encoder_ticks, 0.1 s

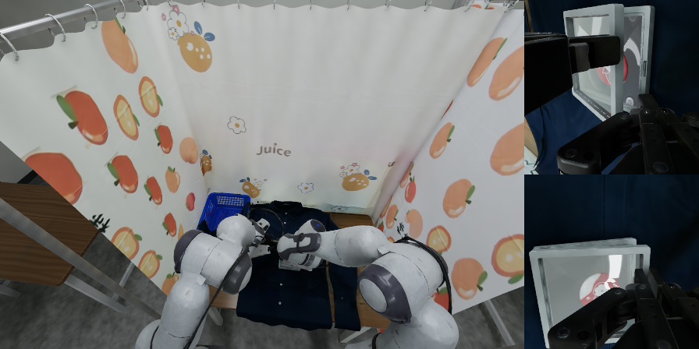R joints -6 15 34 -142 36 162 -2, 433 -36 61, 1 35 -94, 10 93 35, 7. L joints -35 31 12 -122 -80 136 47, 492 -20 23, -5 -66 -75, 7 75 -66, 1. Camera -50 42 1152, 70 3 -71, 4 -100 -1
1985,2213,2433,429,2453,3892,2026,7,1649,2396,2184,662,1140,3591,2581,1

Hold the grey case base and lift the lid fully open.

1856,2172,2532,403,2665,3852,1801,0,1647,2398,2182,662,1138,3592,2581,0
